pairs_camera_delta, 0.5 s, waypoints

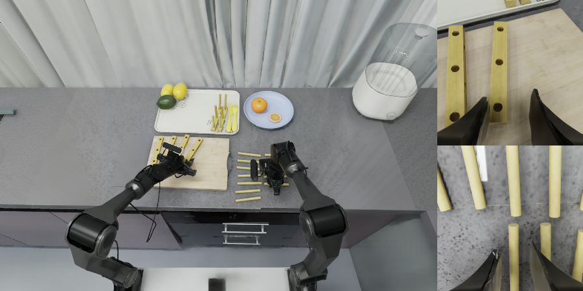R 201 135 1009, 2 54 84, 4 -84 54, 24. L -122 58 1037, 38 -18 91, 88 38 -30, 34. Camera 942, -3 -56 -83

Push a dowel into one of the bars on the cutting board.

R: position x=+1 y=+10 z=+13 rotation rx=-0.9 ry=+0.6 rz=+0.3 grip=-4 | L: position x=-1 y=+14 z=+18 rotation rx=-1.8 ry=-0.7 rz=+0.3 grip=-5
